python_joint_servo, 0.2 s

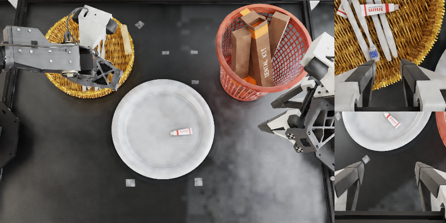R joints 9 -44 48 -18 50 57, 6 -196 233, 12 61 -78, 78 -54 -31, 57. L joints 16 0 34 20 55 -67, 147 171 95, 28 2 -96, -30 -95 -11, 27. Camera -155 2 803, 28 -1 -96, 0 -100 1
right.servo_j([0.162, -0.763, 0.842, -0.305, 0.870, 0.994])
right.gripper.move(0.057)
left.servo_j([0.278, 0.007, 0.599, 0.357, 0.954, -1.172])
left.gripper.move(0.027)

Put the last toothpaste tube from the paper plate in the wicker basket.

right.servo_j([0.190, -0.517, 0.732, -0.096, 0.912, 0.991])
right.gripper.move(0.058)
left.servo_j([0.185, 0.134, 0.409, 0.268, 1.042, -0.917])
left.gripper.move(0.028)
